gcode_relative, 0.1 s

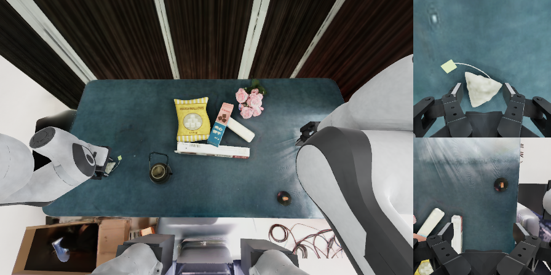R 329 -257 309, 1 -2 -100, -100 -1 -1, 85. L 356 449 21, 0 0 -100, -100 4 0, 58. Camera 183 -10 775, 40 3 -92, 4 -100 -2

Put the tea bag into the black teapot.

T2 G91 G1 X0.1 Y-0.4 Z0.1 A0.0 B0.0 C0.0 S32.0
